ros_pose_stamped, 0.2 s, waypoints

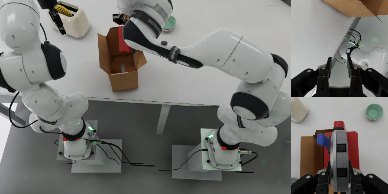R 345 117 404, 41 9 -91, 15 -99 -3, 31. L 367 444 308, -43 -28 -86, -70 -49 51, 34. Camera -313 19 1129, 41 2 -91, 6 -100 1
right_pose: {position: {x: 0.3448, y: 0.1170, z: 0.4042}, orientation: {x: -0.974, y: -0.071, z: -0.214, w: 0.032}}
right_gripper: {position: 0.0311}
left_pose: {position: {x: 0.3671, y: 0.4435, z: 0.3076}, orientation: {x: 0.854, y: -0.447, z: -0.131, w: 0.232}}
left_gripper: {position: 0.0335}

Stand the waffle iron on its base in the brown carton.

right_pose: {position: {x: 0.3529, y: 0.1363, z: 0.4364}, orientation: {x: -0.970, y: -0.077, z: -0.222, w: 0.062}}
right_gripper: {position: 0.0000}
left_pose: {position: {x: 0.3672, y: 0.4434, z: 0.3076}, orientation: {x: 0.854, y: -0.447, z: -0.131, w: 0.232}}
left_gripper: {position: 0.0339}
